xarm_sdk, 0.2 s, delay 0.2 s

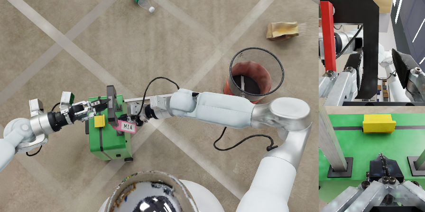R 413 128 309, 1 87 -50, 100 -2 0, 0. L 416 125 520, 24 -97 0, 0 0 100, 37. Camera 99 -10 1425, 30 -3 -95, -10 -99 0
right.set_servo_cartesian([412.7, 128.1, 309.0, 179.7, -60.3, 89.3])
right.set_gripper_position(0)
left.set_servo_cartesian([415.5, 124.5, 520.2, 90.1, 0.0, 14.2])
left.set_gripper_position(343)

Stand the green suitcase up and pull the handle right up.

right.set_servo_cartesian([412.9, 123.1, 321.0, 180.1, -59.9, 88.9])
left.set_servo_cartesian([412.4, 134.0, 522.5, 90.1, 0.0, 14.2])
left.set_gripper_position(405)
